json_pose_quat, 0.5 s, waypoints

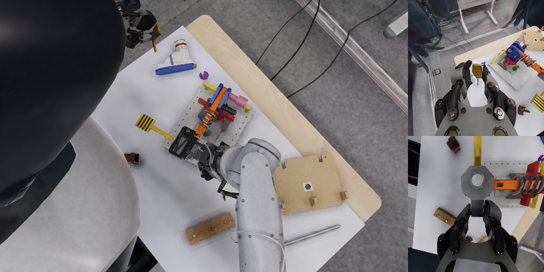R 277 -37 139, -13 45 -88, 95 32 2, 28. L 374 271 250, 80 -37 -47, -42 -91 0, 21. Camera 142 -192 1115, 17 20 -96, 76 -65 0
{"right": {"position": [0.277, -0.037, 0.139], "rotation": [0.192, -0.561, -0.791, -0.150], "gripper": 0.028}, "left": {"position": [0.374, 0.271, 0.250], "rotation": [0.110, 0.838, -0.184, 0.501], "gripper": 0.021}}

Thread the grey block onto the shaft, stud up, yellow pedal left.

{"right": {"position": [0.287, -0.032, 0.140], "rotation": [0.192, -0.560, -0.792, -0.151], "gripper": 0.000}, "left": {"position": [0.373, 0.271, 0.250], "rotation": [0.110, 0.838, -0.185, 0.501], "gripper": 0.000}}
